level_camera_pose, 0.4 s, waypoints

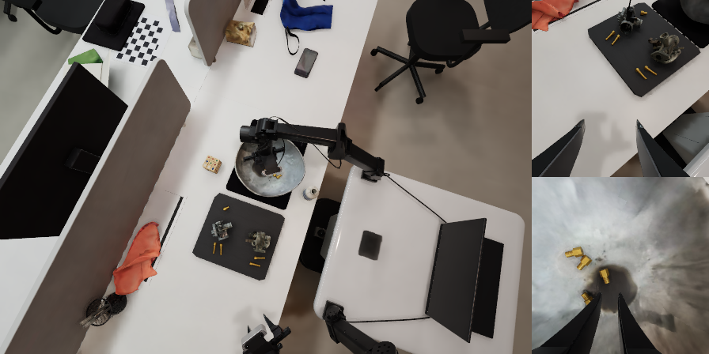R -2 896 237, -4 94 -35, -94 -15 -30, 21. L -20 798 -328, -38 74 55, 82 0 57, 59. Camera 967, 1 98 20, 100 -1 0
R500724309496594465406485470021 L495700168462574555582500557059

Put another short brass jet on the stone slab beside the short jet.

R501728309501593464405490470021 L495700168462574555582500557060
